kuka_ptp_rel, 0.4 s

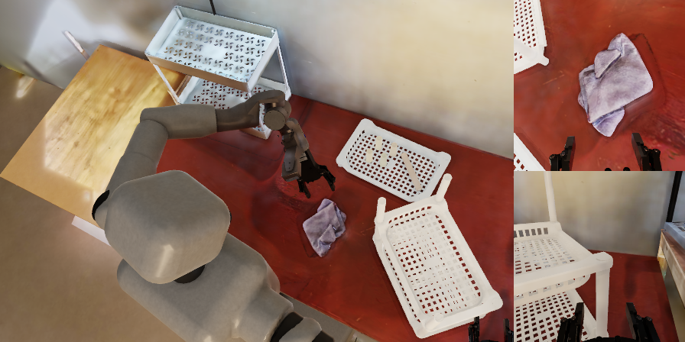R joints -54 44 36 -77 62 -31 60, 282 -518 125, 91 40 -9, 41 -91 0, 52. L joints -68 31 90 -74 -15 -24 -63, 384 -1 64, -29 -58 -76, -61 72 -32, 69. Camera 0 -347 1240, 25 41 -88, 57 -80 -20

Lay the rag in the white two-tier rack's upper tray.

R: GRIP(52.0)
L: PTP_REL {A1 -10.12, A2 -12.37, A3 12.36, A4 -5.29, A5 14.48, A6 -16.52, A7 -0.47}
L: GRIP(69.6)
